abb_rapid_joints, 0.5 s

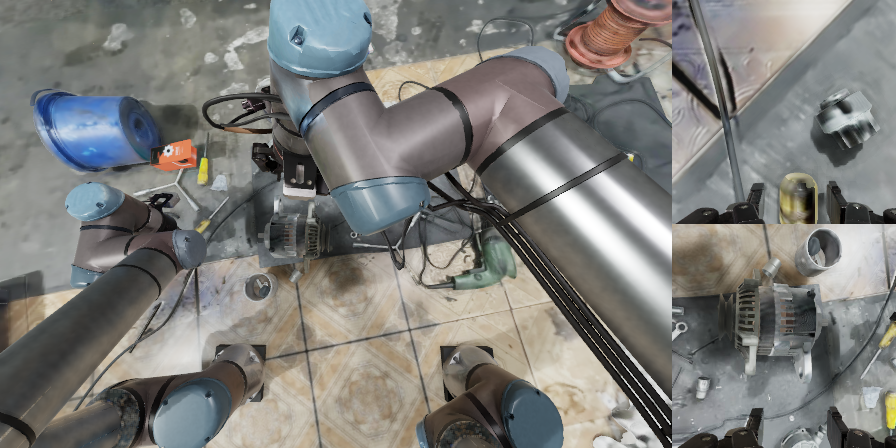R joints 118 -79 86 -107 -78 30, 458 131 308, 7 26 -96, 0 97 26, 51. L joints 96 -82 132 -137 -87 42, 376 508 29, -6 3 -100, 58 82 -1, 50. Camera 258 40 739, 23 1 -97, 0 -100 -1
T_ROB_R: MoveAbsJ [117.5,-79.0,86.2,-107.3,-78.2,29.9], vmax, fine, tool0;
T_ROB_R: g_MoveTo 50.6;
T_ROB_L: MoveAbsJ [96.3,-82.2,132.3,-136.7,-87.1,42.0], vmax, fine, tool0;
T_ROB_L: g_MoveTo 49.6;

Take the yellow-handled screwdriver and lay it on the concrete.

T_ROB_R: g_MoveTo 50.5;
T_ROB_L: MoveAbsJ [96.3,-93.8,124.5,-117.4,-87.1,42.0], vmax, fine, tool0;
T_ROB_L: g_MoveTo 50.1;
